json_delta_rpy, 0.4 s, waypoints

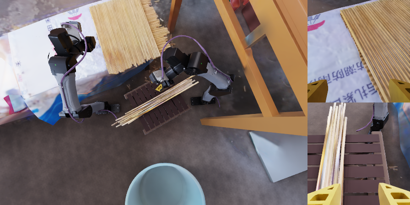R 61 0 397, -32 72 -61, 91 40 1, 36. L 347 352 422, 85 -12 -51, -15 -99 0, 60. Camera -114 26 1028, 13 -1 -99, -9 -100 0

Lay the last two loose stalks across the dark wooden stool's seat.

{"right": {"position": {"x": 0.8, "y": 1.1, "z": -6.2}, "rotation": {"roll": -1.3, "pitch": 0.7, "yaw": 1.0}}, "left": {"position": {"x": 0.1, "y": 0.0, "z": 0.1}, "grip": 0.65}}
